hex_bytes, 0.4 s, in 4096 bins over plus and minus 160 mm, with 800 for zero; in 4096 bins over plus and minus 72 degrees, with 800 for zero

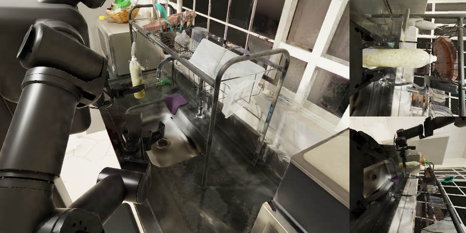R -109 535 690, 7 17 98, 100 -1 -6, 102. L -189 587 1094, 83 1 56, 56 -8 -83, 59. Camera 768, 0 59 80, 100 0 0

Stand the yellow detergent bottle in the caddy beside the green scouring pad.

80080080080080080000181D6C487685D808809D43
